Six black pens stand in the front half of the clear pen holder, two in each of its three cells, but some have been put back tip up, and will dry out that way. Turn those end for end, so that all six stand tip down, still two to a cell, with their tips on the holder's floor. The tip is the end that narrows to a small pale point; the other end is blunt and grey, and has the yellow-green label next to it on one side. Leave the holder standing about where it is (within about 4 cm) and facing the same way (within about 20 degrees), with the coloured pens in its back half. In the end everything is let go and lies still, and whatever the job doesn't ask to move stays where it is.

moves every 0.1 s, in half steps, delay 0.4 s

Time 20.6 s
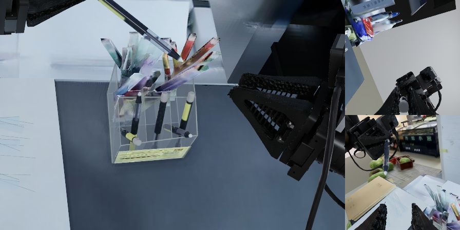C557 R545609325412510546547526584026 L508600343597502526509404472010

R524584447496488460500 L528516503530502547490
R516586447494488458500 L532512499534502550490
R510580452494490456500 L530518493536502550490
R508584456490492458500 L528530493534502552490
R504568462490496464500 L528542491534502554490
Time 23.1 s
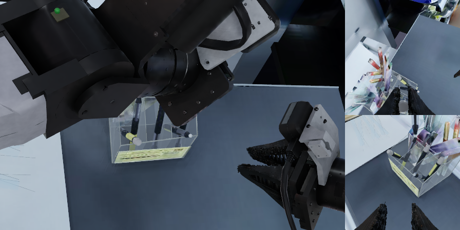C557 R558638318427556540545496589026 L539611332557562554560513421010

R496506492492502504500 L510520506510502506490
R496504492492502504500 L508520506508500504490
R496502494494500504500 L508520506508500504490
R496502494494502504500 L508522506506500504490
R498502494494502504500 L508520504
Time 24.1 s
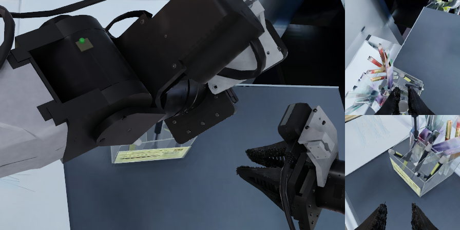C557 R558638318427556539545497589026 L540615331552563558559524422010

R496502494494500504500 L506516504
R498502494494502504500 L508518504
R496502494494502504500 L508516504
R496502494494502504500 L506514504
R498502494494502504500 L506512504
R498502494494500504500 L504512504
R498502494494500504500 L504512504
R498502494494502504500 L504512504
R498502494494502504500 L504512504
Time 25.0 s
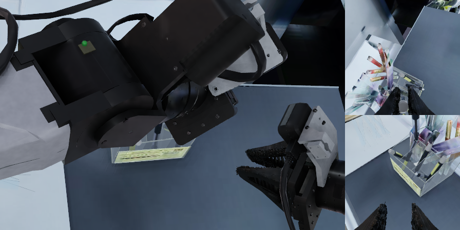C557 R558638318427556539545497589026 L540616331551563558558524423010

R498502494494502504500 L504512504
R498502494494500504500 L504510502
R498502494494500504500 L502504502
R498502494494502504500
R498502494494502504500
R498502494494502504500
R498502494494500502500
R498502494494500502500
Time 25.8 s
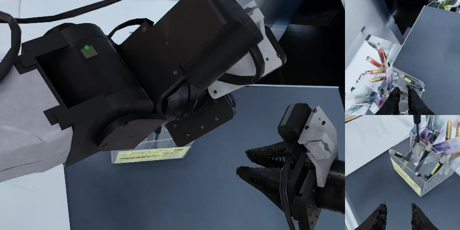C557 R558639318427556539545497589026 L541617331552563559558525422010

R498502494494500504500
R498502494494502504500
R498502494494502504500
R498502494494502504500
R498502494494500504500 L500502502500500498490
R498502494494500504500 L500504502502502496490
R498502496 L494508502502502494490
R498500496 L490504502502502492490
L488490501505502488490
L490470504507502484490
L492462508509502482490
L493458514509502480490
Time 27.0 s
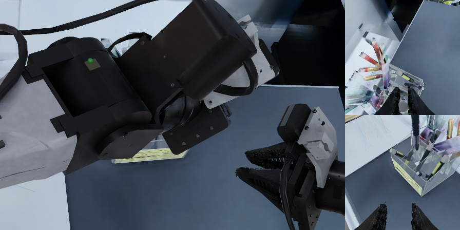C557 R558639317427557538545498589026 L541624331550564558557525422010

L493468518509502482490
L495478520507502482490
L495486520507502484490
R500496502 L497492520507502484490
R500496502 L499500520505504486490
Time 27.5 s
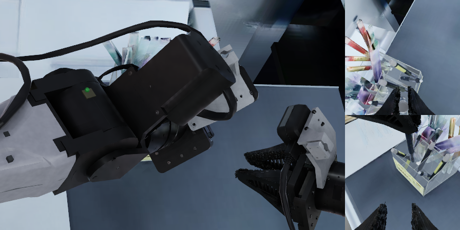C557 R557639317427557538545500589026 L540633331550565557557526422010

R500496504 L501508520505504486490
R500496504 L503514520503504488490
R500496504 L503524518500504490490
R500496504 L503524514498504494490
R500496504 L500528510496504496490
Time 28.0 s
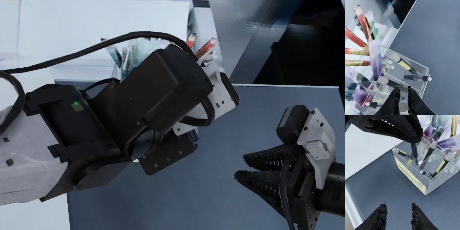C557 R557639317426557536545502589026 L538641334550563560558526423010

R500496504 L500516506496504496490
R502496504 L500504504496506496490
R502496504 L502498506496506494514
R502496504 L502496504496504496511
R500496504 L502496504496504496509
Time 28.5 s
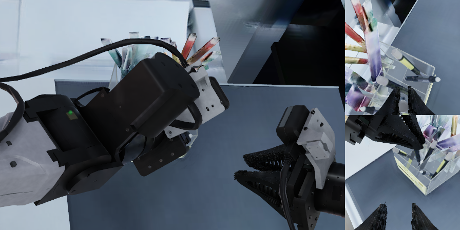C557 R557639317426557536545502589026 L538646336551561561559526424010

R500496504 L502498504496504496500
R500496504 L502498504496504496500
R500496504 L502498504496504496500
R500496504 L494484498496504496500
R502496504 L490468490496504496500
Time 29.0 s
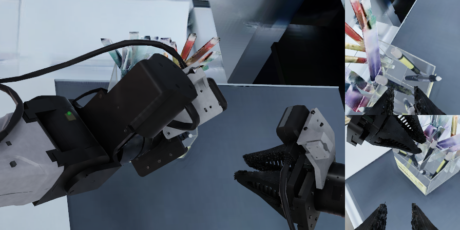C557 R557639317426557536545502589026 L538647336551561560559526424021

R496494508500512496500 L479444479
R487492513496522492500 L469418467
R489492514496524490500 L467410467
R493500518493534488500 L461406468495502488500
R499512524485544487500 L453426468489502483500
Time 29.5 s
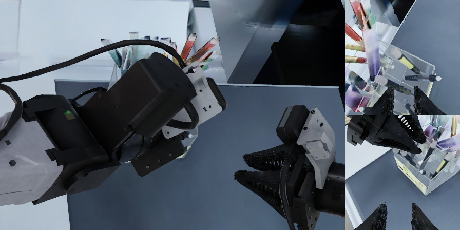C557 R557639317426557536546502589026 L537647336552561560559526423021

R495514528485548485500 L434442463477500477530
R501510532487552485500 L421440465469498469530
R510508536492548490500 L431436469473498467516
R512510541492550490500 L435424465472498461500
R510510540495552488500 L440422459468500457500
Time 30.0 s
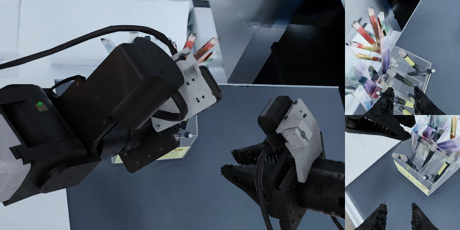C557 R552638316433563540555504584026 L532637332554560559559523422028

R508504536500542490500 L458438464474502463500
R512504541500546490500 L457434468472500459500
R516504547503552488500 L458434464470500457500
R508508548501552488500 L452432464464500450500
R508510552501556488500 L451420470466500444500
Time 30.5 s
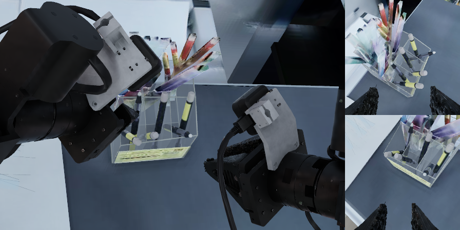C557 R549640318446572544569508572026 L519631329561559553564503423050

R513510559503560488500 L461416472466500442500
R511506563505560488500 L467422471466502442500
R513496563508554490500 L475426471466502442500
R513484565514548493500 L477428473466502442500
R511476561518540495500 L483428477466502442500
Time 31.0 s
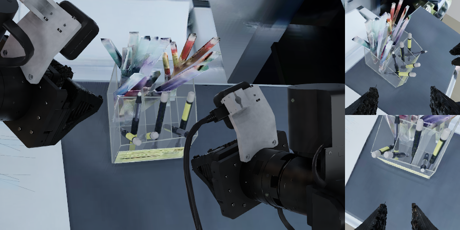C557 R546645319462581545583508555026 L507625327572553545565472429050

R508476554520534497500 L485426479469502441500
R506476548520528499500 L489428481469504441500
R506474546520524499500 L491428484469504441500
R502474540518518501500 L495428488470502443500
R499476534516514503500 L497430488472502443500
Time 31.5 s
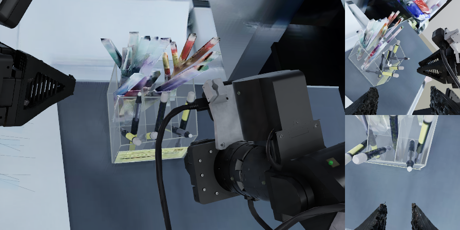C557 R547651323480587544593504536026 L501620326583540539556440442050

R497474534516510503500 L499440488482504457500
R499474534518510503500 L500444492480504457500
R499474534518508503500 L500450496478502455500
R499474532518508503500 L500462500470502451500
R499474532518508503500 L500472502466502450500
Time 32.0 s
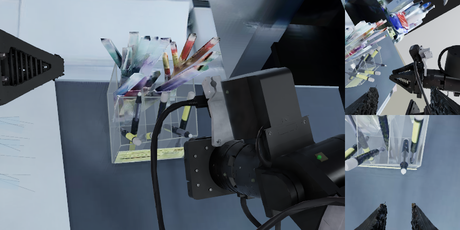C557 R547652323484588545596503529026 L499615326591521537536416459050

R499472534518508503500 L498468502472502455500
R499472534518508503500 L498460498480502461500
R499474532518508503500 L496458496489502471500
R499474532518508503500 L496464496495502482500
R499472534518508503500 L496474494498502490500
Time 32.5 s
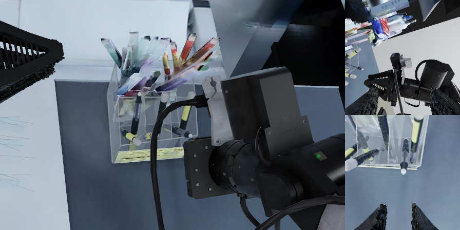C557 R547652323484588544596503529026 L499613327593506537517405473050

R499474532518508503500 L496484496498502494500
R499474532518508503500 L496490496
R499472532518508503500 L496490496
R499474532518508503500 L496492496
R499474534518508503500 L496494496
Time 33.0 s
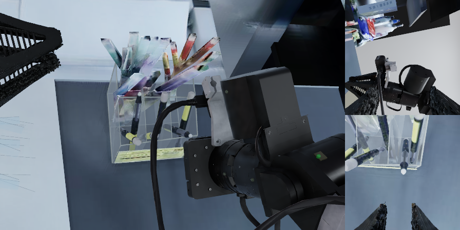C557 R547652323484588544596503529026 L499609328593495537502402481050

R499474534518508503500 L496494496
R499472532518508503500 L496494496
R499474532518508503500 L496494496
R499474532518508503500 L496494496
R499474532518508503500 L496494496
R499474532518508503500 L496494496
R499474532518508503500 L498494496
R499474530516508501500 L498492496
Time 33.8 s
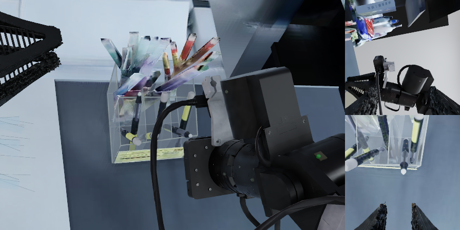C557 R547652323484588544596503529026 L499609328593494537501402482050

R499478526514506501500 L500492496
R499482518510504500500 L500492496
R499488512506502500500 L500492496
R502492510 L500492496
R500492508 L500492496
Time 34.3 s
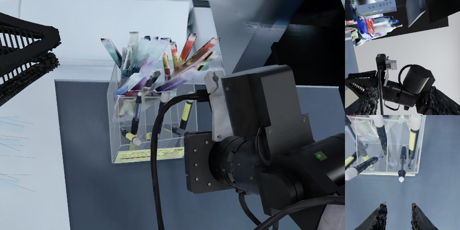C557 R547651326484586548596503527026 L499609328593495537501401483050

R502492508 L500492496
R502492508 L498492496
R502492508 L498492498
R500492508 L498492498
R500492508 L498492498
R502494508 L498492498
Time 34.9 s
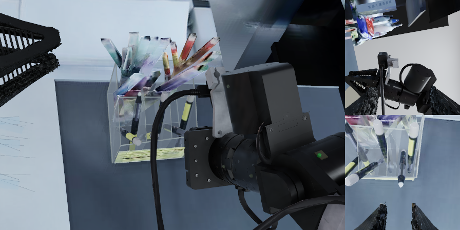C557 R547650327484585550596503526026 L499609327593495537501401483050

R502494506 L498492498
R502494506 L498492498
R501502514504502498500 L498492498
R501508524504504498500 L498492498
R499518532504506498500 L498492498
R497524534502506498500 L500492498
R497522532502506498500 L500494500
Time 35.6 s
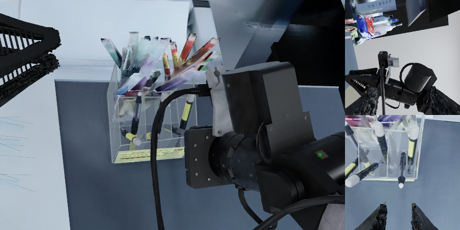C557 R547650327484585550596503526026 L499609327593495536501401483050

R497520530504506498500
R499516526504506498500
R499512522504504500500
R501510516
R501508512
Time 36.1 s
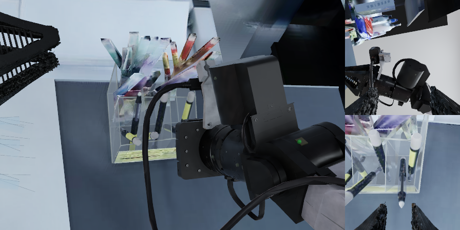C557 R545653331486585550597502525026 L499608327593494536501402482050

R504508508
R506508506
R506508504500504498474
R506508504500504498474
R508508502498504498492
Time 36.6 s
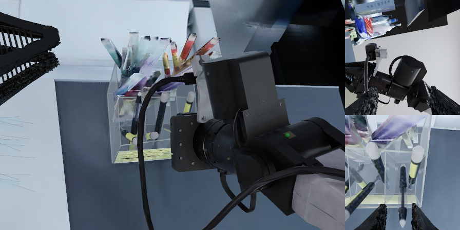C557 R544655334486584552597502524026 L499608327593494536501402482050

R506508502498502498493
R506508502498502498493
R506508502498502498493
R508498492490502496494
R511488480480502493493
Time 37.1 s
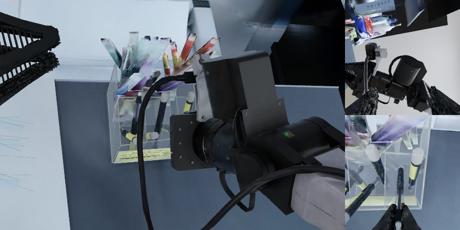C557 R544655334486584552597502524007 L499608327593494536501402482050

R513462473472500493493
R516444465468500493493
R516430459468500495494
R514424455468498495493
R512416458470498495493
R512412464472498495493
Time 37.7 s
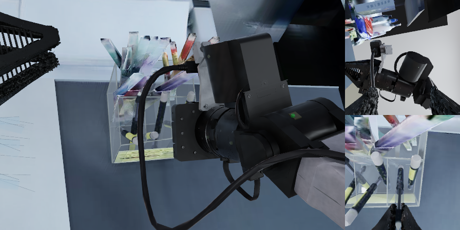C557 R544649335487586549597501523007 L499608327593494536501402482050

R515412471484496501493
R521416475494494508493
R526434465499486518493
R524440457507480526493
R510440450514472535493
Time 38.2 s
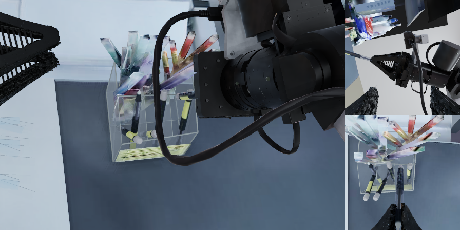C557 R544626335488589544597502523007 L499608327593494536501402482050

R496440450520468539493
R478456455520464539493
R466472464520464539493
R453478472522462541493
R449476476526464543493
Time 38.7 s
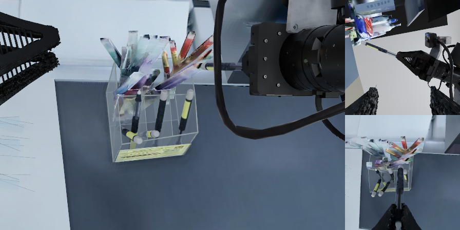C557 R550610333476583551596513525007 L499608327593494536501402482050

R443474477530464545493
R437474479534466546494
R433476483536466548494
R431478487536468548494
R428480489536468548494
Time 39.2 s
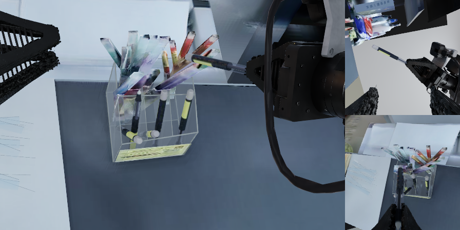C557 R547606328451568555586530541007 L499608327593494536500402482050

R426480491536468548494
R426480489538468548494
R432478491536472546494
R446472490532476537494
R456466490533478533494
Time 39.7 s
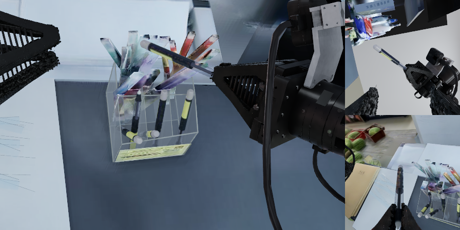C557 R537608326430544556571541557007 L499608327593494536500402482050

R464468490531480531494
R468482489527480527494
R471490487521482523494
R475492487519484519494
R477492485519484517494
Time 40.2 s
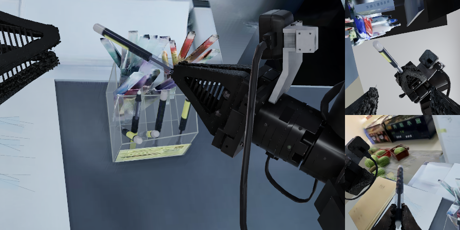C557 R528609327417520552555546570007 L499608327593494536500402482050

R479498485517484517494
R481504485515484515494
R485502483514486511494
R489496481512488509494
R491492480510490504494
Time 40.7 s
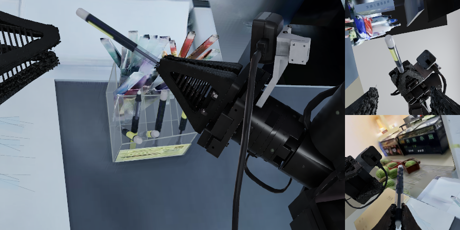C557 R524609328413505549546545577007 L499608327593494536500402482050

R491502480506490502494
R493510480502490500494
R493512482500492500494
R493514482500492500494
R493514482500492500494
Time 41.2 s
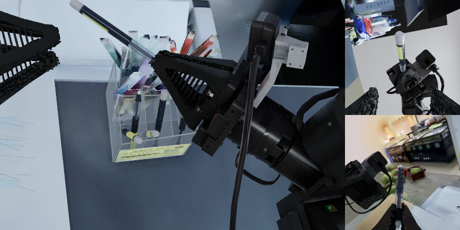C557 R523608328412497547541543580007 L499608327593494536500402482050

R495514484500492500494
R495516484500492500494
R495516484498492498494
R495518484498492498494
R495518484498494498494
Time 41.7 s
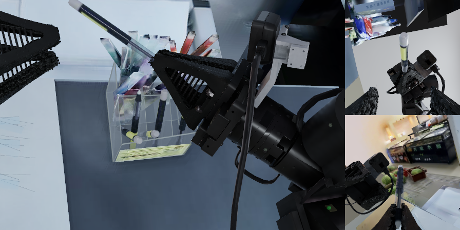C557 R522607328411496546541542581007 L499608327593494536500402482050

R495518484498494498494
R495518484498494498494
R495518484498492498494
R495518484498492498494
R495516486498494498494
R497512488
R497512488
R497514488
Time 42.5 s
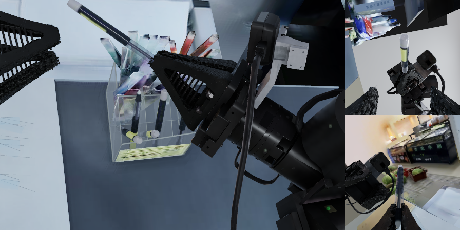C557 R522607328411496546540542581007 L499608327593494536500402482050

R497512488
R497512488
R497512488
R497512488
R497512488 L507500514
R496512490 L513500529498502500500
R498506492 L518498541
R500502494 L518504541494504500500
R500500496 L514508535494504500500
L511510527494504500500
L509510522492504500500
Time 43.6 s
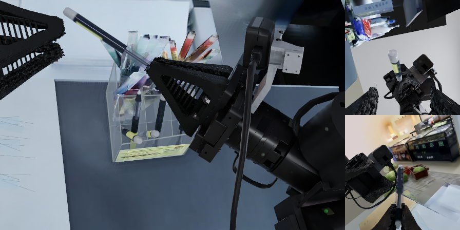C557 R522609327410497544539543581007 L500606330593493536500402481050

L507508518492504500500
L505508516492504500500
L503510516492504500489
L503512516492504500489
L501512512492504500493
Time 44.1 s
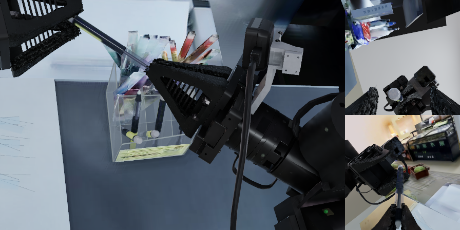C557 R522609326410497544538543582007 L503605336593493536500402480050

L500512510492504500500
L498510506492502498500
L498510506492502498500
L498510504492500498500
L498510504494500498500
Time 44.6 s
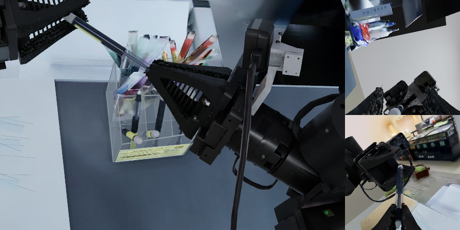C557 R522609326410497543538543582007 L505605339593492535500402480040

L498510504494500498500
L498510504494500498500
L498508504494500498500
L498510504494500498500
L498510504494500498500
L498510504494500498500
L498508504494500498500
L498508504494500498500
L498508504
L498506504
L498506504
